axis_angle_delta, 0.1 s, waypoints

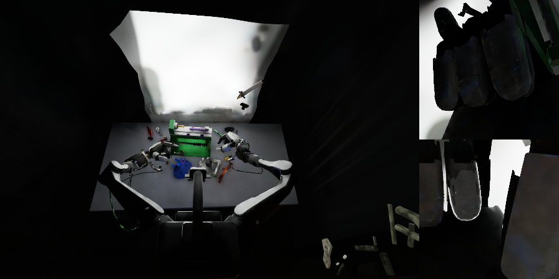R 487 -114 103, 7 98 -20, -98 11 18, 34, tips 39 104 69, 43 45 75, 26 76 4, 40 74 -8, 53 73 -26. L 395 160 183, -8 -71 70, 84 -42 -33, 89, tips 30 -133 73, 32 -18 78, 20 -73 12, 33 -72 -2, 47 -71 -16. Camera -172 -18 1301, 51 -3 -86, -1 -100 2

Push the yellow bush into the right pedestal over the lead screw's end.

right position: 1.2 -2.0 -1.0; rotation: -0.68 -0.69 -0.24 6.1; gripper: 4.0; thumb: 0.0 -0.1 0.0; index: 0.0 0.0 0.0
left position: 0.0 0.0 0.0; rotation: -0.15 -0.98 0.15 0.1; gripper: 9.4; thumb: 0.0 0.2 0.0; index: 0.0 -0.2 0.0
